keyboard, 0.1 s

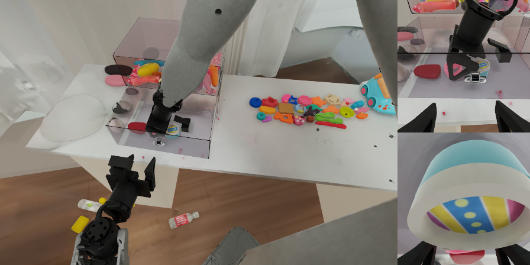R -160 574 413, -40 92 7, -17 0 -99, 60. L -159 495 247, 17 25 95, 99 0 -17, 61. Base. Head -45 55. Camera 597, 0 82 57, 100 0 0

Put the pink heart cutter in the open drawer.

R> a1 r2 z2
